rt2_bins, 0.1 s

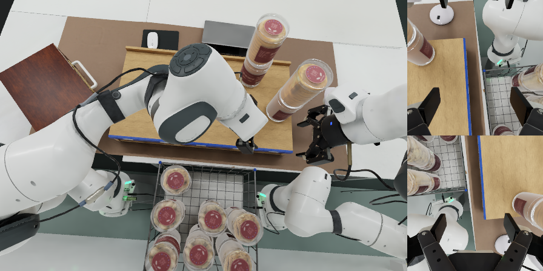R 163 -287 429, 2 21 -98, 100 -9 0, 87. L 176 -162 423, -6 -55 -83, -100 8 1, 87. Camera 2 -1 970, 27 -2 -96, 8 -100 4

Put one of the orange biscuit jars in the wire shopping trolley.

0 133 125 130 128 129 128 0 133 125 130 127 128 129 0
